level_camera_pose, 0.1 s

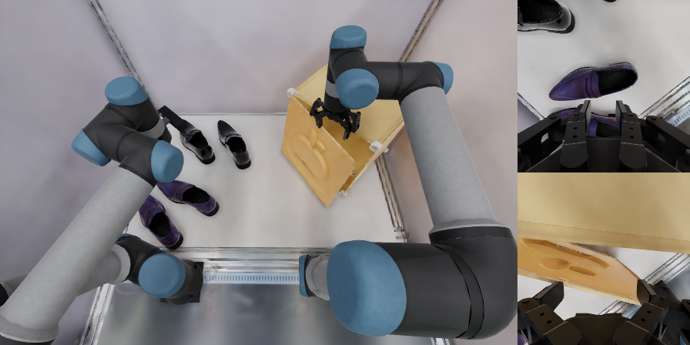R 226 594 489, 11 99 -11, 78 -15 -61, 85. L -290 638 413, 2 100 2, 74 0 -67, 30. Camera 960, -2 87 50, 100 2 0
R556649372511599489578485439085 L427659353502600502574500433030

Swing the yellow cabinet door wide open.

R554651370496600501578503438085
